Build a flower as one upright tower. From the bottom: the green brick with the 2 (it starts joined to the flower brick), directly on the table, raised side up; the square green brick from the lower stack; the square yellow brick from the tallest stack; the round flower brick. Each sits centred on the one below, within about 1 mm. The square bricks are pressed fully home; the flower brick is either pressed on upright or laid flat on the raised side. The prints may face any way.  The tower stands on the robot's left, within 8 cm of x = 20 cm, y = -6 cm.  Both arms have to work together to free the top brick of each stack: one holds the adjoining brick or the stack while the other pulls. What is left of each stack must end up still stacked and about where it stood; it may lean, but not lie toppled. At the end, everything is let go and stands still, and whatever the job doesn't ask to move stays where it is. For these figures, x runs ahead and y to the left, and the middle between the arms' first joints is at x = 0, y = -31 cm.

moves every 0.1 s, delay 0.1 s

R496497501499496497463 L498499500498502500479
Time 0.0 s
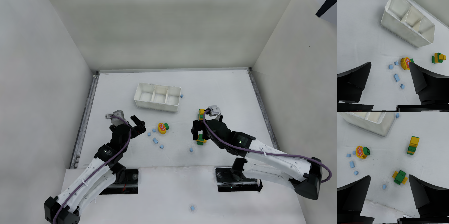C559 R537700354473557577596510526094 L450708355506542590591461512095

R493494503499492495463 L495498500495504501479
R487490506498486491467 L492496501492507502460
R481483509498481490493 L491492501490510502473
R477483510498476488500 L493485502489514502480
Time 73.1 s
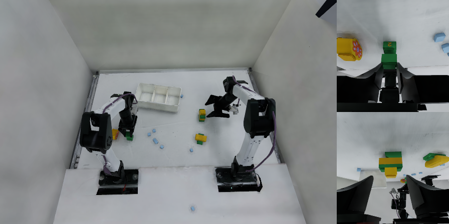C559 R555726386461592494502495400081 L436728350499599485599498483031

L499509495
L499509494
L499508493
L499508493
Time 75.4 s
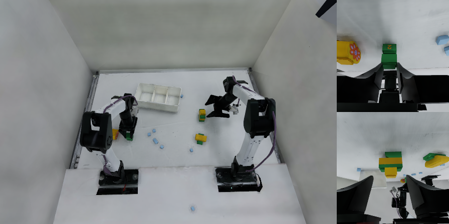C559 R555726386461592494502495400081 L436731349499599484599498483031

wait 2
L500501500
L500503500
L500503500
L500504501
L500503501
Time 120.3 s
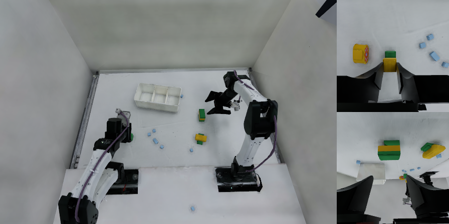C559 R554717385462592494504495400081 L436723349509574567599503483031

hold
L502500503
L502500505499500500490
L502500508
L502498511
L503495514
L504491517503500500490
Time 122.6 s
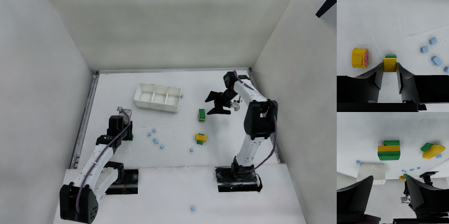C559 R554717385462592494504495400081 L436725352508575565599504484031

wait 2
L501501499
L502502499
L502502499
L502502499
L501502499
L501502499
L500502499
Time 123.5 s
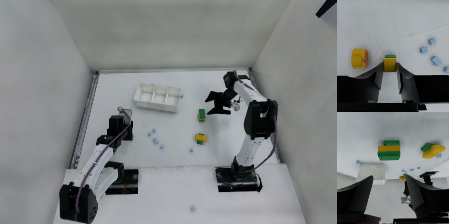C559 R554717385462592494504495400081 L437725352509575566598504483031

L500502499
L500502499
L500502499
L500502499
L500503499
L500502499
L500502499
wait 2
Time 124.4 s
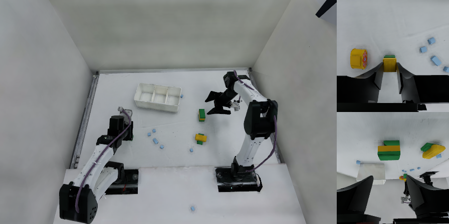C559 R554717385462592494504495400081 L437725352509575566598504483031

L498499500
L497497500
L498498500
L499500500
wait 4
L498501500
L497502500
L497502500
hold
hold
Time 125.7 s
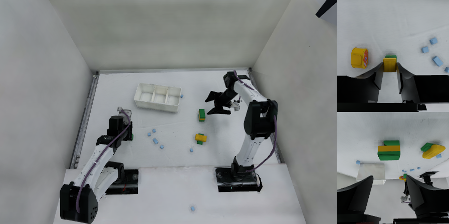C559 R554717385462592494504495400081 L436726352508575565599504484031

hold
hold
hold
hold
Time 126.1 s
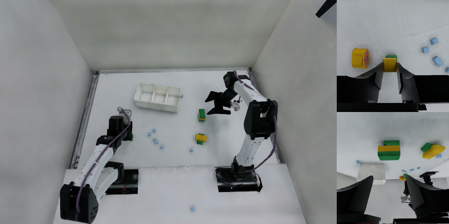C559 R554717385462592494504495400081 L436726352508575566599504484031

hold
hold
hold
hold
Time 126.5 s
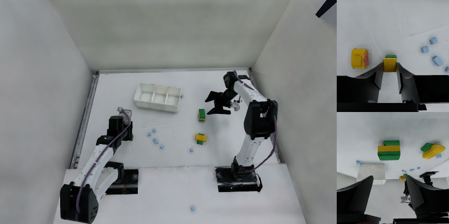C559 R554717385462592494504495400081 L436726352508575565598504483031

hold
L500500500
L501500500
hold
L502500500
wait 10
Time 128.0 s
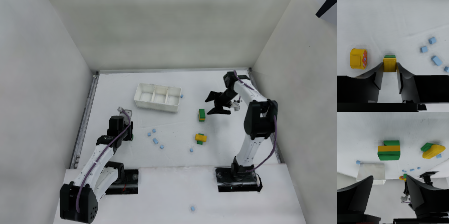C559 R554717385462592494504495400081 L437726352509575565598503483031

hold
L500501500
hold
L500503500
L500504500
L500504499
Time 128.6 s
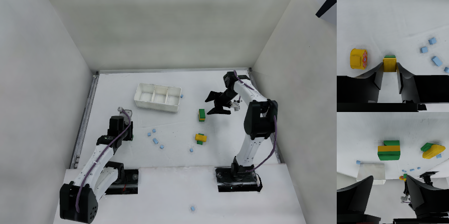C559 R554717385462592494504495400081 L437726352509575566598504483031

L500504500
L500504500
L500505499
L500507498
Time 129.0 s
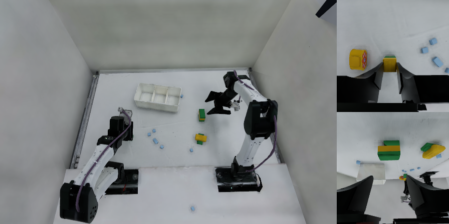C559 R554717385462592494504495400081 L437727353509574566599504483031

L500509497
L499509495
L499509493497500500490
L499508490496500500490
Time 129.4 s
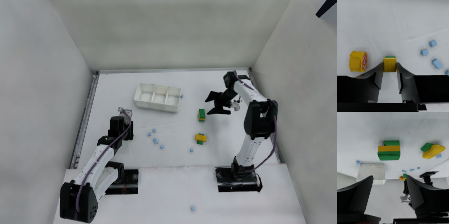C559 R554717385462592494504495400081 L437727354509573568599504483031

L498509488496500500490
L498510489495500500490
L498512489495500501490
L499514490495500501490
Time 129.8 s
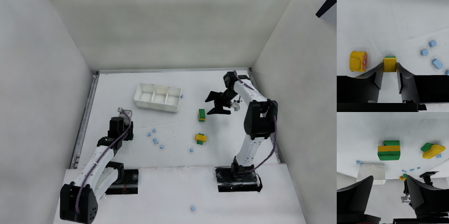C559 R554717385462592494504495400081 L437727354509572569599504483031

L499514490495500501490
L499514490495500501490
L499513489494500500490
L499511490495500500490
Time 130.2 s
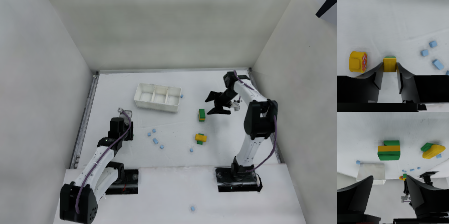C559 R554717385462592494504495400081 L437727354508571570599504484031

L499510490495500500490
L498510490494500500490
L498510490494500501490
L498509490495500501490
L499509491495501501490
L498509491495500501490
L498508492495500501490
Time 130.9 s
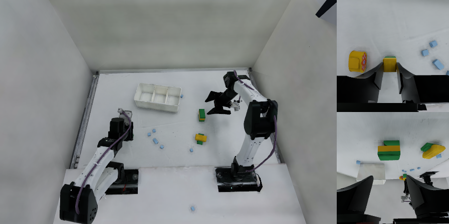C559 R554717385462592494504495400081 L437728354508571570599504484031

L499508492495501501490
L499508492495501501490
L499508492495501501490
L499508492495501501490
L499508492495501501490
L499508492495501501490
L499508492495501501490
L499508492495501501490
L499508492495501501490
L500504496496501501517
L501500500496501501517
L501500500496501501517
L501495505
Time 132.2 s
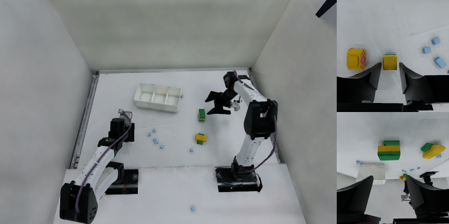C559 R554717385462592494504495400081 L436731351507576564599504484046

L503473515506500499500
L504457520510500498500
L500444523509501498500
L495432526508501498500
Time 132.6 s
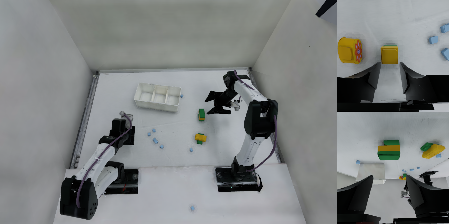C559 R554717385462592494504495400081 L436732346506583556599504483047

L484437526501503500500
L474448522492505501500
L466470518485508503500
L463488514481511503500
